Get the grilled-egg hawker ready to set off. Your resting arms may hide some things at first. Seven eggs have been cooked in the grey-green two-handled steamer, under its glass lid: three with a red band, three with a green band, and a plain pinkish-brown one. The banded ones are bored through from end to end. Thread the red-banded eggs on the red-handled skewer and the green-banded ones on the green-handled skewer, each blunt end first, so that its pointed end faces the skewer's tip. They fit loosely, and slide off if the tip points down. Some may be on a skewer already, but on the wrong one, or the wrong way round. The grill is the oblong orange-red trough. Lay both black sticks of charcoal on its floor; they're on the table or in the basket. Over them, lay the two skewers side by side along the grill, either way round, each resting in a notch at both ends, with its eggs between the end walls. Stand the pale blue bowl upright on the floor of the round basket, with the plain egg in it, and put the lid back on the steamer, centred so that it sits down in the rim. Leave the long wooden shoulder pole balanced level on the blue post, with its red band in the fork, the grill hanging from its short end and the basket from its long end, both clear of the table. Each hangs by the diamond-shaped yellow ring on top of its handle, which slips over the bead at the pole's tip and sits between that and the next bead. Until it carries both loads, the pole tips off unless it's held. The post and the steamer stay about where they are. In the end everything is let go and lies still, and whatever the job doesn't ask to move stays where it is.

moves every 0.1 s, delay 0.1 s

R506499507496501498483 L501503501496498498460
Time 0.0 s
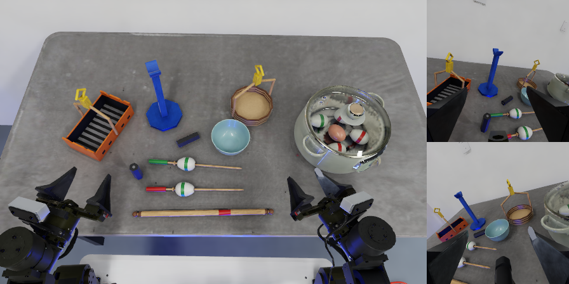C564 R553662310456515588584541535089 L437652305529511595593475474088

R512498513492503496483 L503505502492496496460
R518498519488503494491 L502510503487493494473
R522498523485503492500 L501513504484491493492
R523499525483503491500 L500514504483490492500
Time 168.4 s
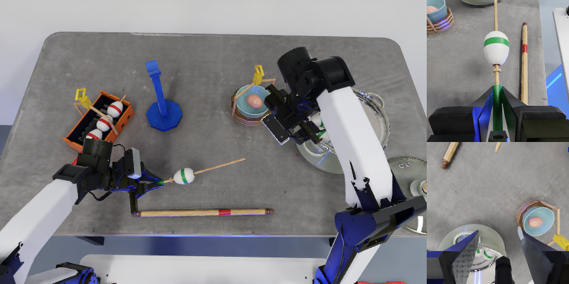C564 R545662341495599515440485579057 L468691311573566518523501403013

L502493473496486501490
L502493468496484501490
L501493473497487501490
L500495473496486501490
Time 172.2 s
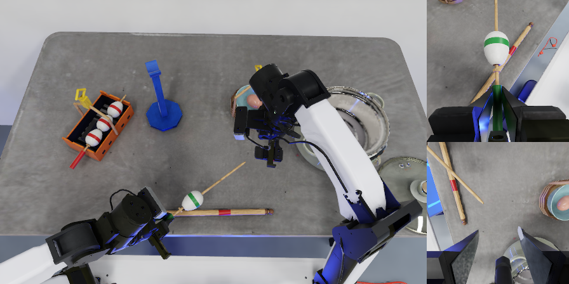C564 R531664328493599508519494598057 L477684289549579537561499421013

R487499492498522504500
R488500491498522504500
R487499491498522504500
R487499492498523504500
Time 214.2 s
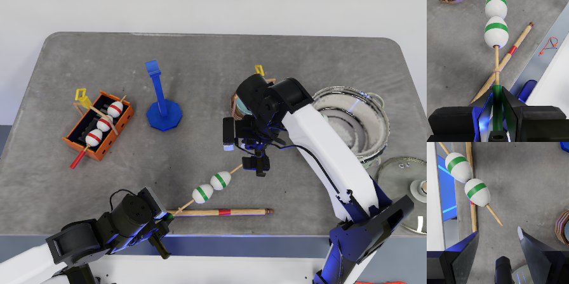C564 R523668322482598496503505600057 L476684289549579537561500421013

R516496509497522500500
R516497509497522501500
R516498510497522501500
R516498510497522501500
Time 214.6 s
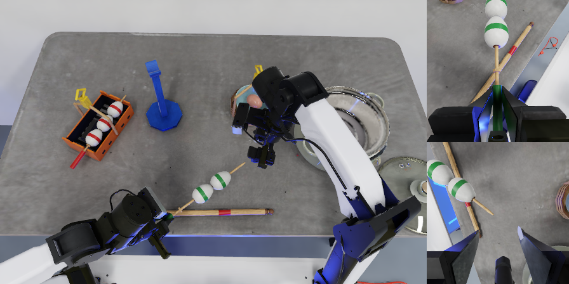C564 R529667326480598498531509595057 L476684289549579537561500421013

R516498510497522501500
R516498511497522501500
R516499511497521501500
R517500511496521501500
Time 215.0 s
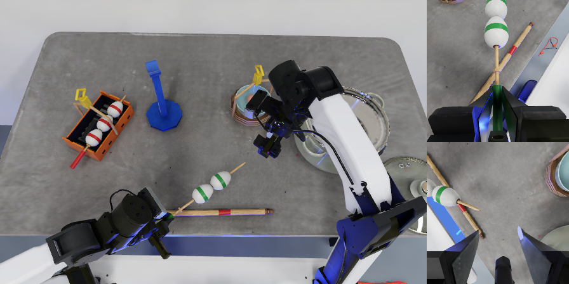C564 R534666330478598500556513582057 L476684289549579537561500421013

R515500510497520501500
R513500508497517501500
R510500506498514501500
R507500504499509500500
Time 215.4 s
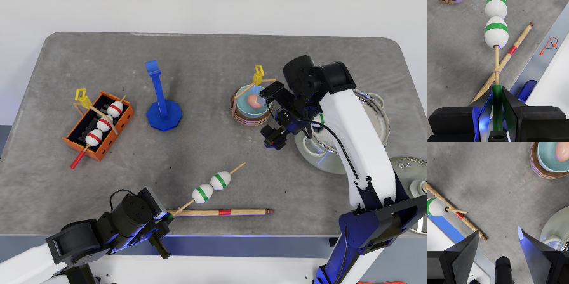C564 R540666334477597501574517565057 L476684289549579537561500421013

R506500504499507500500
R507501505499508500500
R508501505499509500500
R508501505499509500500
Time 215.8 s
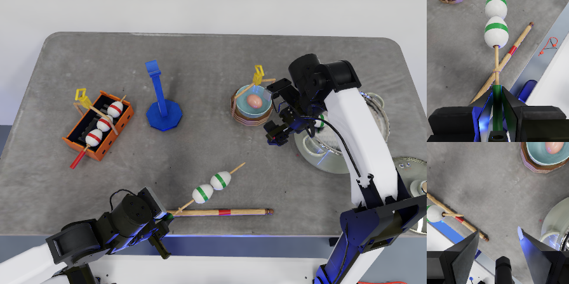C564 R542666335476597501579519558057 L476684289549579537561500421013

R507501505499509500500
R505501504500505500500
R503500503
R502500502
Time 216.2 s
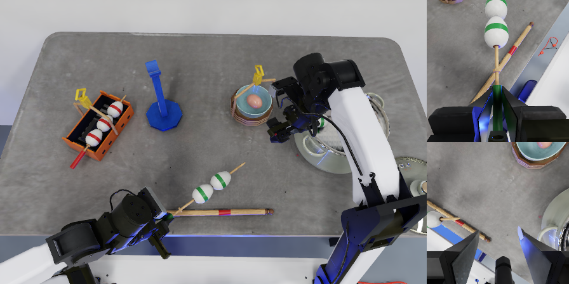C564 R543667336476597502584520551057 L476684289549579537561500421013

R502500502
R502500502
R502500501
R502500501
R502500501
R502500501
R502500501
R502500501
hold
R507501505499508500500
R513501509498516501500
R516501511497521502500
R515501512496522502500
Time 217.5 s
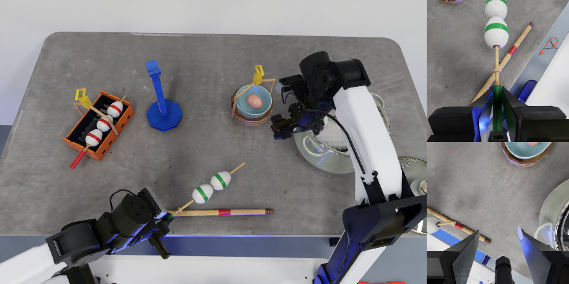C564 R548667339476597504591521536057 L476684289549579537561500421013

R514501511496522502500
R514502510496522502500
R515502511496521502500
R515502512497521502500
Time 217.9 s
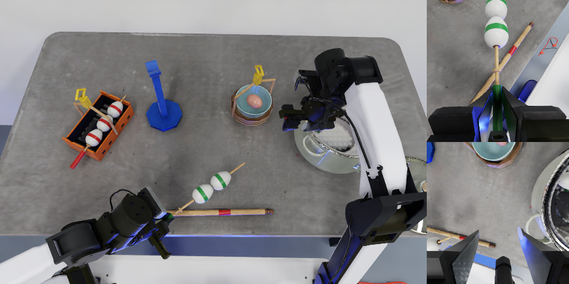C564 R554667343475596507596525509057 L476684289549579537561500421013

R515503511496522502500
R514502511496522502500
R515503512496522502500
R516503512497521503500
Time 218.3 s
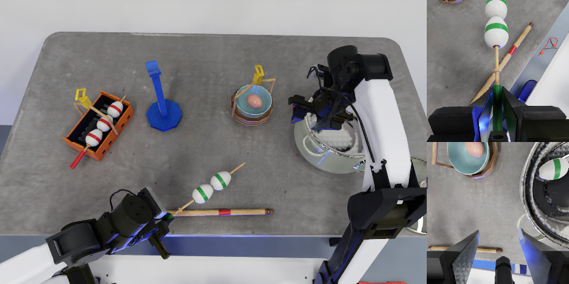C564 R559668346474596509595527484057 L476684289549579537561500421013

R516504512497521503500
R515504512497521502500
R515505512496522502500
R515505512496522503500
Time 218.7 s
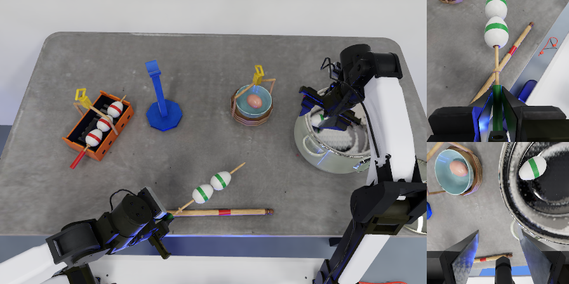C564 R566669351474596512585529455057 L476684289549579537561500421013

R516505511496522503500
R516505511497521503500
R516505512497522503500
R516506513496522503500
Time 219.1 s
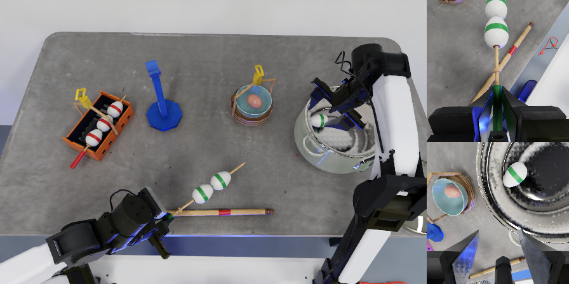C564 R571671355473595515570530435057 L476684289549579537561500421013

R516507512496522503500
R517507511496521503500
R517507511497521503500
R517508511496522503500
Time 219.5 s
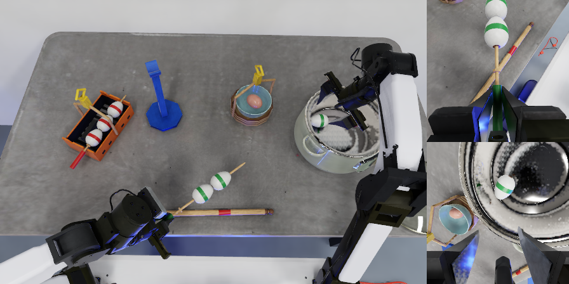C564 R577673359473595518548529417057 L476684289549579537561500421013

R517510512496522503500
R517512512496522503500
R514516510497518502500
R511518508497514501500
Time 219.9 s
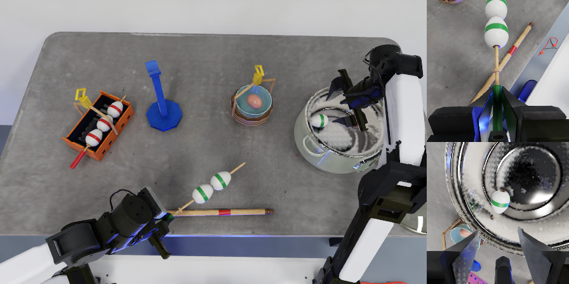C564 R584677363475594522520527406057 L476684289549579537561500421013

R509518506498511501500
R508516505498509501500
R506510503499505500500
R503509502
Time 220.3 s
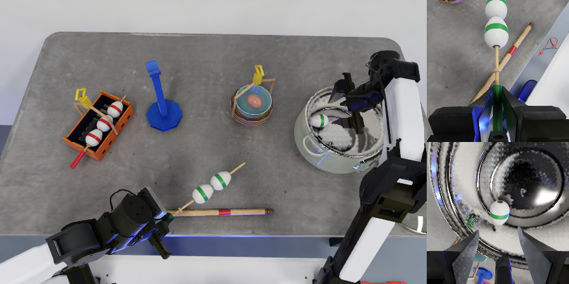C564 R586682365475594523509526404057 L476684289549579537561500421013

R502510500
R502510500
R502508500
R502508501500501499500
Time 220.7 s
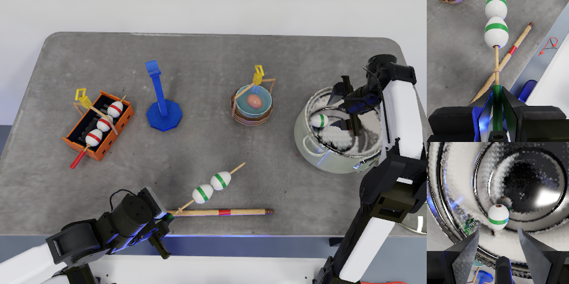C564 R586686365475594522509525404057 L476684289549579537561500421013

R502507501
R502504500
R502502500
hold
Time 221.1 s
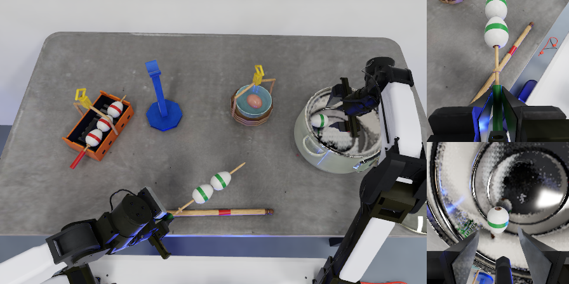C564 R586688366475594522509525404057 L476684289549579537561500421013

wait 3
R499509502499500499494
R496516505500499500494
R496514505
R496513505
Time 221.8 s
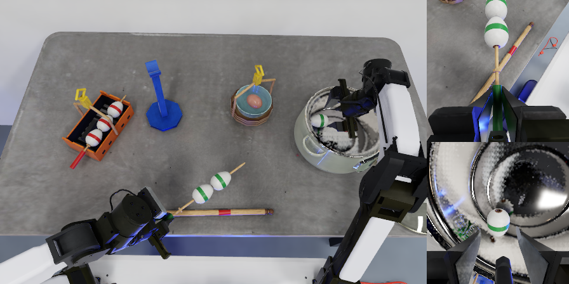C564 R586691366475594522509525404052 L476684289549579537561500421013

R497512504
R496514504
R497512503
R498507502
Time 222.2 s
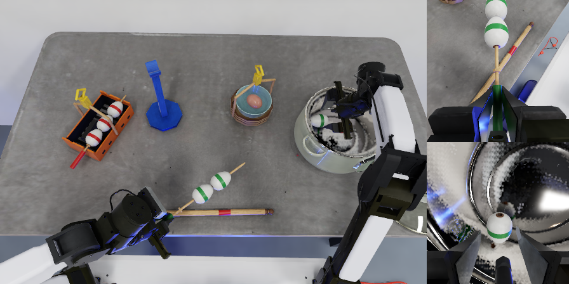C564 R585695368475594523509526404052 L476684289549579537561500421013

R498507502
R497508502
R497510502
R497510502
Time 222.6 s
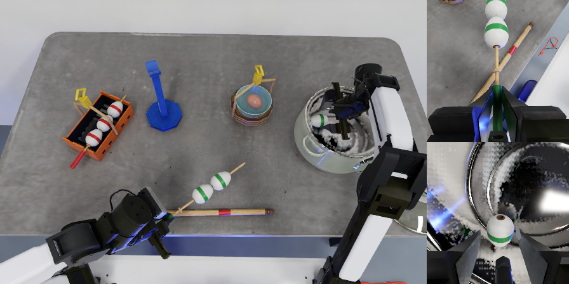C564 R584697369475594523509526404052 L476684289549579537561500421013

R498507501
R499505501
R500503501
R500503500
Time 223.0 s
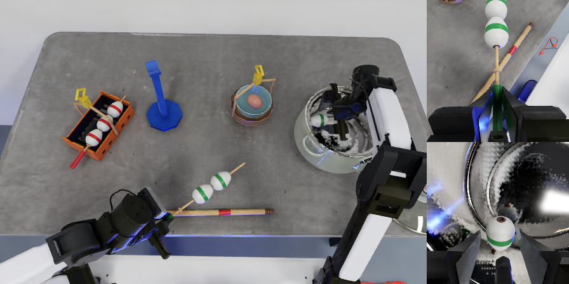C564 R584698369475594523509526404052 L476684289549579537561500421013

R500502500
R500502500
R500502500
hold
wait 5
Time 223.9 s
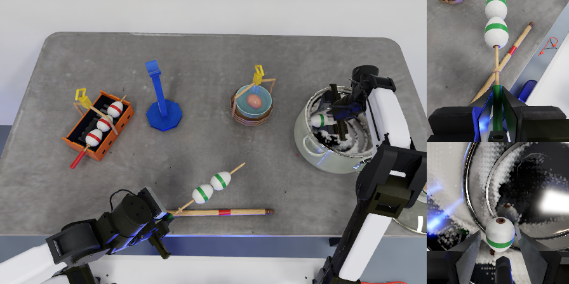C564 R583699369475594522509525404052 L476684289549579537561500421013

hold
hold
R500500500500499499460
R500500500500499499460
R499500500500500500460
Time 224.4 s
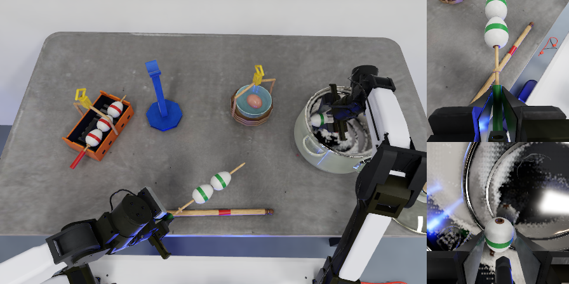C564 R584699369475594522510525404041 L476684289549579537561500421013

R499500500499500500460
R500500500499500500460
R503488496
R506476493
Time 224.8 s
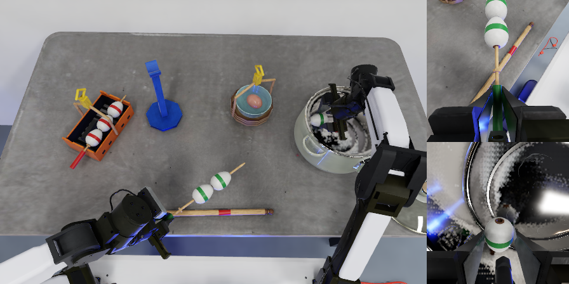C564 R584698369476595521510524403041 L476684289549579537561500421013

R507458492
R507446492
R501447489501494499490
R495457485500488498490
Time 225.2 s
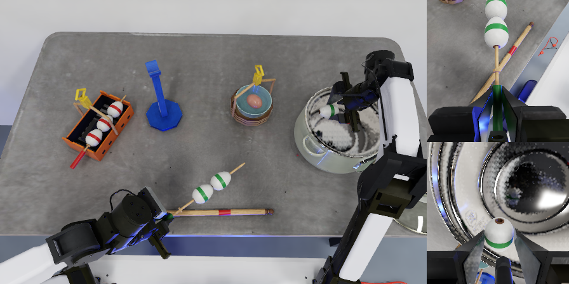C564 R586680368477594524511527404041 L476684289549579537561500421013

R491474483499483496490
R490486483500480495490
R490493483501478494490
R491492485503478494490
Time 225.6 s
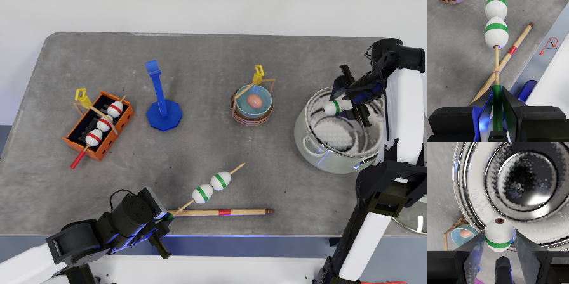C564 R583673363477596519530525408041 L476684289549579537561500421013

R491493486503478494490
R491495486503478494490
R491495486503479494490
R491494487503479494490
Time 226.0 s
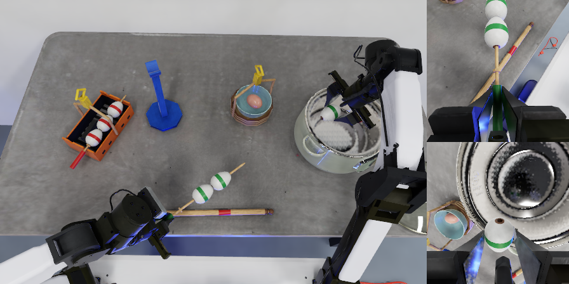C564 R580671357480597516556524420041 L476684289549579537561500421013

R491494488503478494490
R491495487503478495490
R491496487503478495490
R491496489503478495490
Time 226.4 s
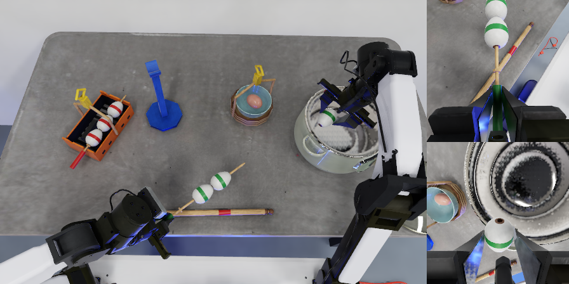C564 R576670353483598513576521439041 L476684289549579537561500421013

R491496490503478494490
R491496490503478495490
R491496490503478495490
R491496491503479495490
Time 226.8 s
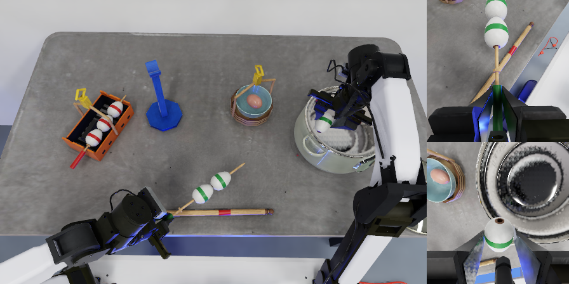C564 R573669349487598512591517462041 L476684289549579537561500421013

R491497491502479495490
R491497492502478495490
R491498492502478495490
R490498491502478496490
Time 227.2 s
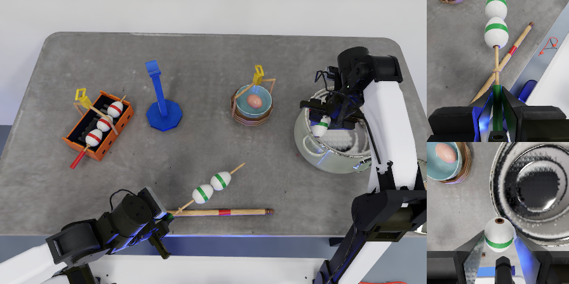C564 R569669345492599510599509491041 L476684289549579537561500421013

R493498495502486498490
R494498496502488498490
R494498496501487497490
R493498496501486498490
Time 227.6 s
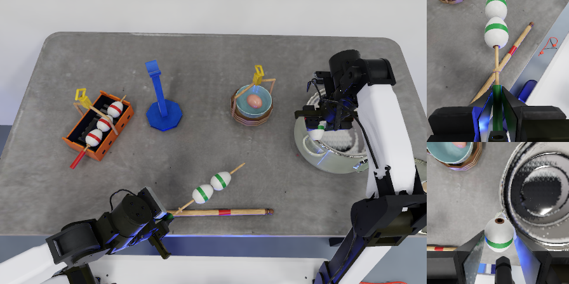C564 R567669343494599510599505509041 L476684289549579537561500421013

R493498495501486498490
R493498495501485497490
R492498495501485497490
R496499497501491499490
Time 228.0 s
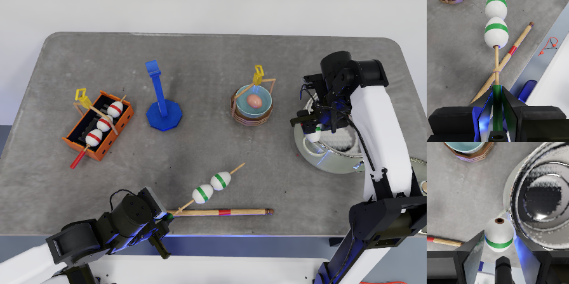C564 R564669342497600509596500527041 L476684289549579537561500421013

R498498498501496501490
R499498500
R499497500
R500498500
